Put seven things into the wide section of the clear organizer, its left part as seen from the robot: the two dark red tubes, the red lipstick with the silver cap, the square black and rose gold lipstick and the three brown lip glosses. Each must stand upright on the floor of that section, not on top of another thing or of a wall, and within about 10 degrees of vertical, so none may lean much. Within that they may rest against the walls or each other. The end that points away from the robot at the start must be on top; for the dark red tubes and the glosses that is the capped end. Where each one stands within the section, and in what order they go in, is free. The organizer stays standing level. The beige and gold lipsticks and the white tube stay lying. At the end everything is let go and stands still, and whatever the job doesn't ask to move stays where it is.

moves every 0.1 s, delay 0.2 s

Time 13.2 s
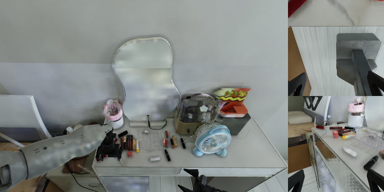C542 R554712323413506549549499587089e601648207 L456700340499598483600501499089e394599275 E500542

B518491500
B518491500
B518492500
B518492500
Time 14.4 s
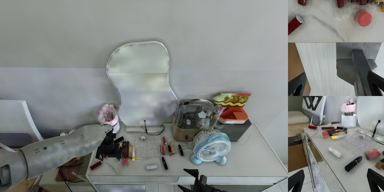C542 R553715324413506549549499587089e600650208 L456702342499598483600501499089e393602277 E500542

B519492500
B519492500
B519491500
B518491500
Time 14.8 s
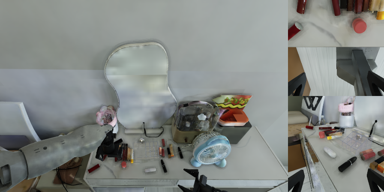C542 R554714321413506549549499587089e602649204 L456702337499598483600501500089e394601272 E500542

B518491500
B518491500
B518492500
B518492500
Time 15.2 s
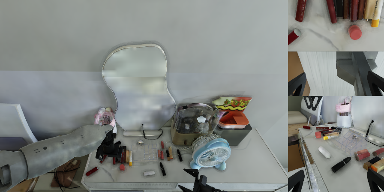C542 R554716322413506549549499587089e601651205 L457703339499598483600501499089e394602274 E500542

B518492500
B518491500
B518491500
B518491500
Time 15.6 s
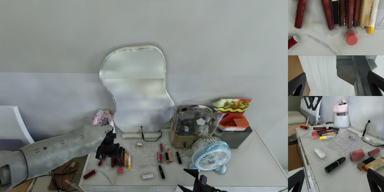C543 R553717321414506550550499586089e599652204 L456705339499598483600501498089e393604275 E500542

B518492500
B518492500
B518492500
B518491500
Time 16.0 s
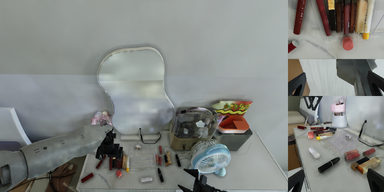C542 R553709320413506549549499587089e600645204 L455697337499598483600501499089e393596271 E500542

B518491500
B518491500
B519492500
B519492500
